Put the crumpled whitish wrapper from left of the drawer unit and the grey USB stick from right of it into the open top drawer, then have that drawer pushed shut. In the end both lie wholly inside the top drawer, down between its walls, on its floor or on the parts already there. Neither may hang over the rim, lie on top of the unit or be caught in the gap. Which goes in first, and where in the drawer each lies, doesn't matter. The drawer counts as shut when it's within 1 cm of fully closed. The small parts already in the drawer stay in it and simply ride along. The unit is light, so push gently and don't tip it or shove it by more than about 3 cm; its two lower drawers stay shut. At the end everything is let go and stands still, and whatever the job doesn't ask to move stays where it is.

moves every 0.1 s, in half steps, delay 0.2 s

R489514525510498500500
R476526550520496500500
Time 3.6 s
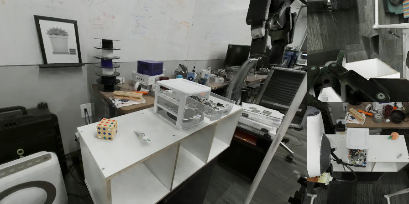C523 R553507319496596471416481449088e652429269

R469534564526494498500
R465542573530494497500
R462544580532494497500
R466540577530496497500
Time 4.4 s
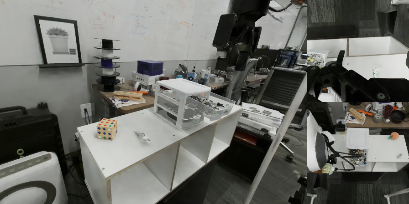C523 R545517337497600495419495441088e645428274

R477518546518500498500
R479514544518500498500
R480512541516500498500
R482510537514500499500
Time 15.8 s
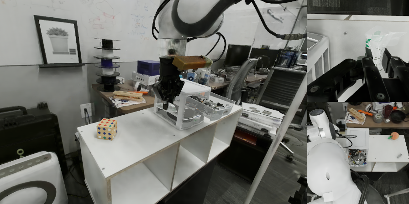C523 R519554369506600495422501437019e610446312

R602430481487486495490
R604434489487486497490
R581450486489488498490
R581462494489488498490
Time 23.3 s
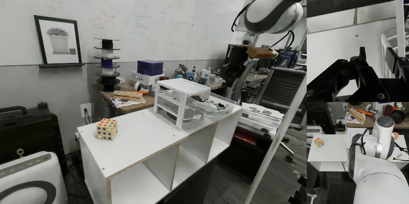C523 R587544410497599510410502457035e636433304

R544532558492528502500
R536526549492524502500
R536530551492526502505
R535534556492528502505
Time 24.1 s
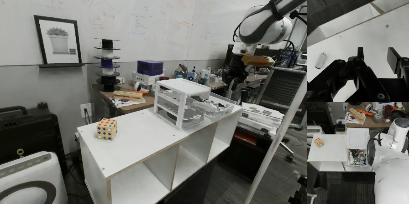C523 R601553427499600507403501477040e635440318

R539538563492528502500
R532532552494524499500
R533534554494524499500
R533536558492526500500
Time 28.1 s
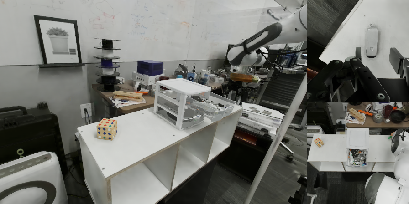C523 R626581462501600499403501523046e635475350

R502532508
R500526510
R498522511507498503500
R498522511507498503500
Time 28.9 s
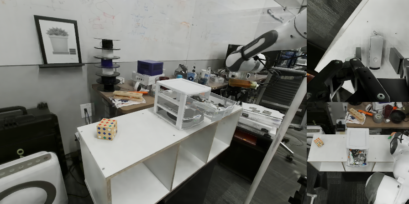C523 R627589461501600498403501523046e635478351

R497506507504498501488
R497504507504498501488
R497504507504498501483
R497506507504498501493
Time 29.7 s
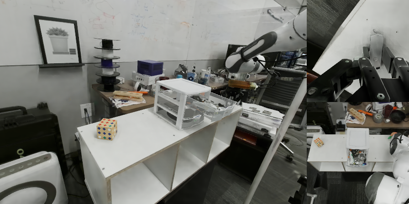C523 R627590463501600500403501523023e635479352

R501508496500498502482
R501508496500498502484
R501508496498498502484
R501508494498498500484
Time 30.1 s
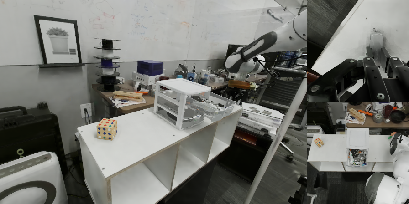C523 R626590463500600500403500523017e635479352

R501508494
R501508494
R501508494
R501508494
R501508494
R501508494
R501508494
R501508494
R501508494
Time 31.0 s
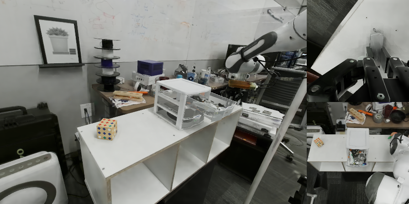C523 R626590463500600500402500522017e635479352

R501508494
R501508494
R501508494
R501508494
R501508494
R501508494
R501508494
R501508494
R495466485498496500490
R486424474498490500490
R463402445498484500490
R445384416498480500490
R433378390498478498490
R453404406499482496490
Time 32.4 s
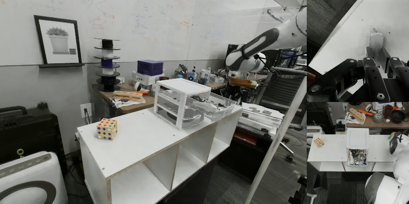C523 R622584460498600500401498516017e634473348

R455410399501482496490
R455414397501480496490
R448408387501478496490
R441398382501478496490
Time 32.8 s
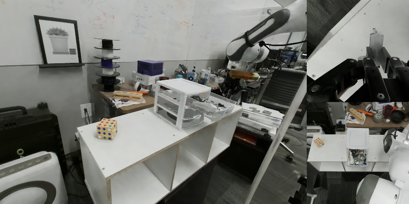C523 R612573448498600499400498506017e632459339

R436392379501476496490
R438392378503476495490
R442394378503476495490
R452404386501480496490
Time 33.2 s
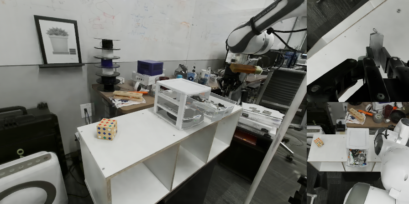C523 R601563435498600499400498496017e631449330

R461412398501482496490
R469420406501484496490
R468428413501484494490
R466434413501484494490
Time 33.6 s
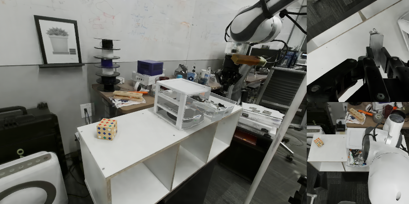C523 R590553421498600500401498485017e631441317

R463436414501484494490
R461444415499484496490
R459450417501486496490
R457456417501486496490
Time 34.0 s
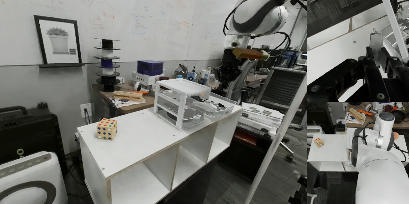C523 R582547409498600500403498476017e632436309

R456474420501486494490
R456490422501488494490
R460500431501490496490
R477518454503494495490
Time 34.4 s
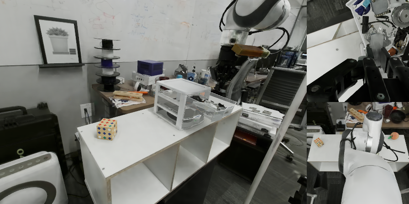C523 R572545398498600499406498467017e632434304

R493526479505500497490
R505528495505502497490
R507526503505504497490
R504514507505504497490
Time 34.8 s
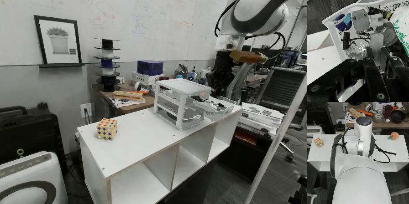C523 R567550390498600498408498461017e631434302

R502510510505504497490
R501504512505506497490
R501502512505506497490
R500502510503506497490
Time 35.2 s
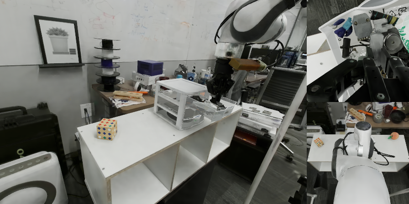C523 R568555389499600498408498461017e630434304

R502502510503506497490
R502500510505506497490
R502500510505506497515
R502500510503504497515
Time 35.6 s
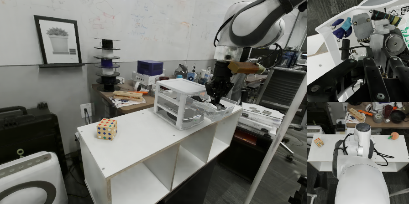C523 R568558389498600498408498461017e629435305

R502496510503504497515
R501490512503504497507
R501484512505504497500
R503484512505504497500
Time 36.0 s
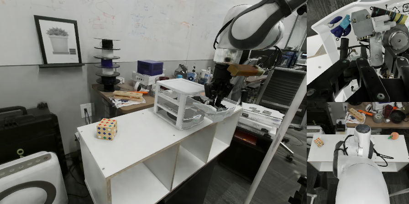C523 R568560389499600498408498461032e629435306

R503484512505504497500
R500486510503504497500
R499486506
R499486504
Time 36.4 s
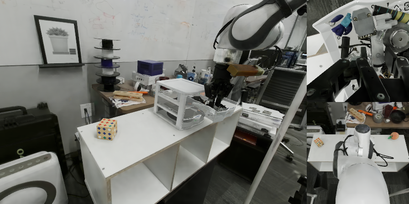C523 R568560390499600499408499462032e629435306

R500490502
R504492499
R503496497
R505498495
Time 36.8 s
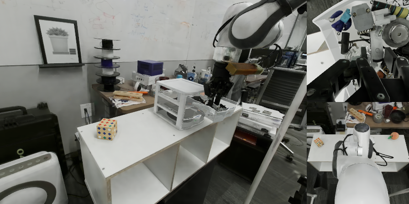C523 R567558391499600501407500463032e629435305

R503500495
hold
hold
hold
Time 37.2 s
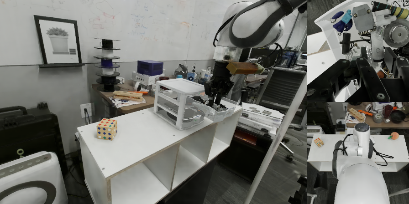C523 R568558390500600500407500463032e629435305

hold
hold
R500454500
R500408500502498502500
R513404477510492506491
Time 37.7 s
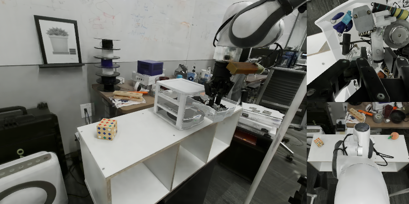C523 R568557390500600500407500463032e630435304

R526418451515484511491
R538448430515480511492
R548480412517478511489
R551496405520478514489
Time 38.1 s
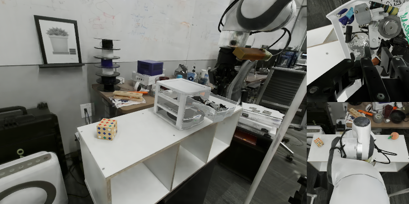C523 R570543388499600505409501459022e635431295

R552506400520476516489
R542506421516482515500
R542510423518480515489
R542514423520478516489
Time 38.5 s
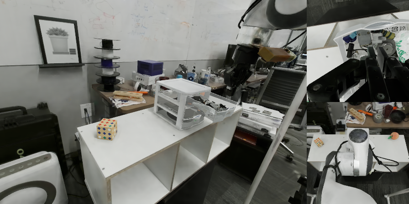C523 R576543376494599512413500451011e643429281

R542520423522478516491
R535544435518480515500
R524566452515484513500
R514558472510488510500
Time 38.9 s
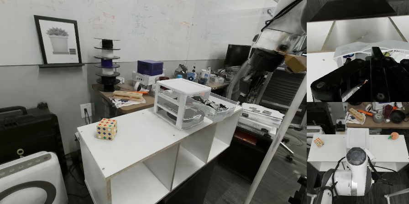C523 R581545367489598518417500444000e650428271

R501564494508492508500
R487566513508492507500
R473554535506494507500
R464542549503494505500
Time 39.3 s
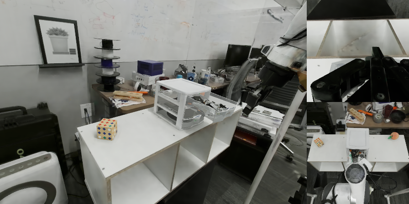C523 R583554362484596522420500440000e651429270

R463526553503496503500
R463514553
R466508551
R469506546
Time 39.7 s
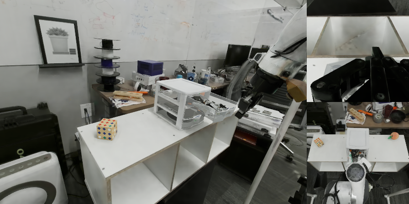C523 R579558366483596522420500440000e646428277

R468506548
R465504553
R458504561
R455504565
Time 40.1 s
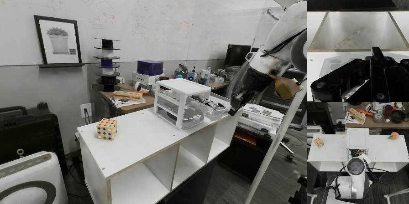C523 R575558371483596522420500440000e643428282

R450504570
R449504573
R449506575
R452506572
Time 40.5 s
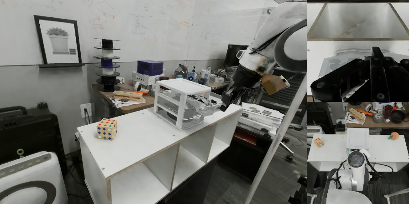C523 R569557379482595523421500439000e638430289

R464508557
R468508550
R473508545
R475508543
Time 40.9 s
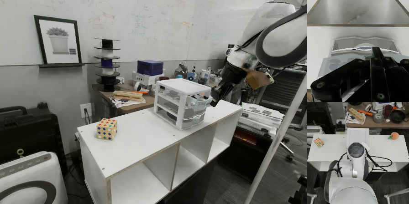C523 R564557386481595523421500439000e634431295

R478508538
R481508533
R484508530
R484508530
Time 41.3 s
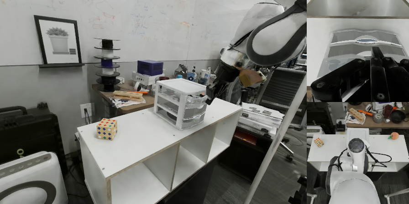C523 R560557390482596523421500438000e632432298

R484506528
R486506528
R489508523
R492508518
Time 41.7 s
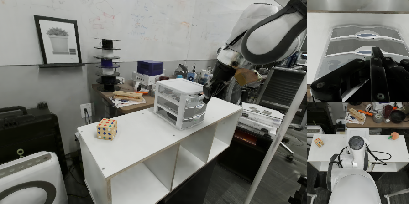C523 R558557392482596523421500438000e631433300

R495508515
R497508513
R498508511
R498506511
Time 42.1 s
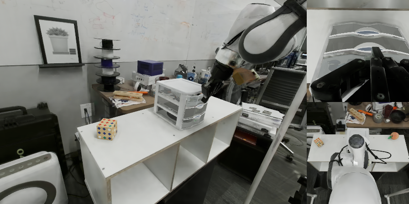C523 R558557393482596523421500438000e630434301

R498504509
R495502505
R495498503
R495496503
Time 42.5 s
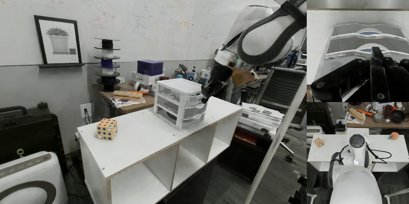C523 R558558394482596523421500439000e629434302

R495496503
R495496503
R495496503
R497496503
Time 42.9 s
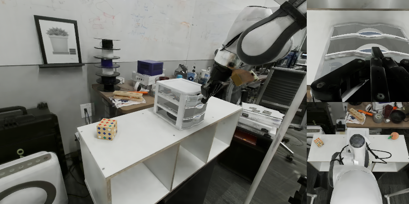C523 R558558394482596523421500439000e629434302

R498496500
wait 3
R505502495
R512506487
R521508473
R532510460
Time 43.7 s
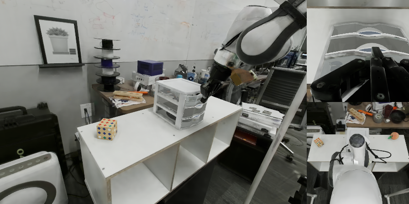C523 R557558395482596523421500439000e629434302

R548500440500500498514
R563490423498500498513
R563446423498500498540
R558406428498500498539
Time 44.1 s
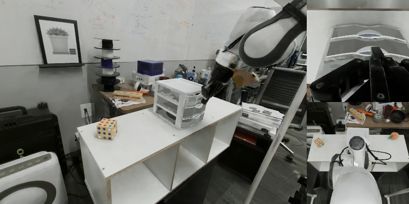C523 R559558392481595524421500439011e631433299

R551374435496500499540
R547358436495500497540
R540400442493498497540
R532448450493496497540
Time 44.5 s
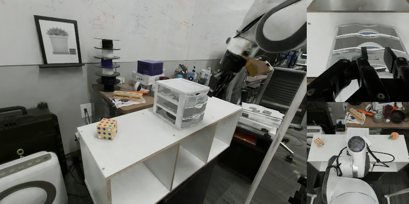C523 R563542388481595526420501440040e638430289

R523494458491496498539
R520520463491496496530
R517528466491496496521
R515524468491496496512
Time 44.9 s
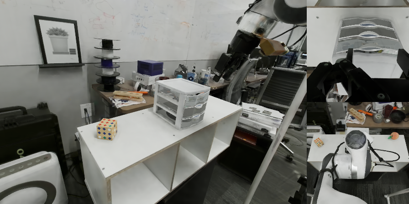C523 R565532386481594527420501440072e644428280

R513516475493496497500
R508506482
R506498489
R503494493
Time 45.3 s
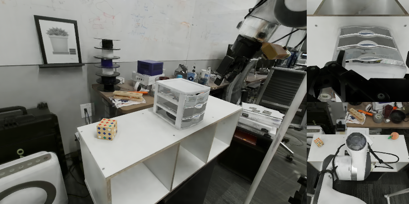C523 R567536383482595524421500439088e644428280

R502494498
R500496498
hold
hold
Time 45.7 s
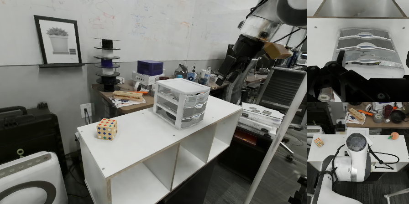C523 R568535382482596523421500439088e645428279

hold
hold
hold
hold
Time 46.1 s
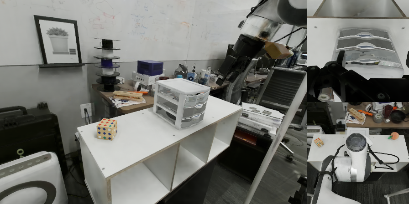C523 R568535381482596523421500438088e645428279

hold
hold
hold
hold
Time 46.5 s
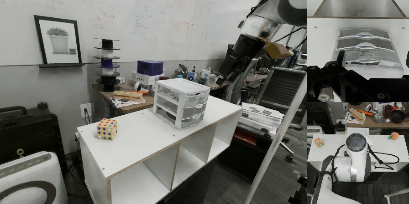C523 R568535381482596523421500438088e645428279

hold
hold
hold
hold
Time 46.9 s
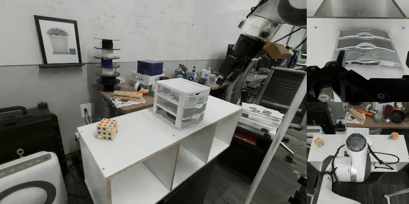C523 R568535381482596523421500439088e645428279

done
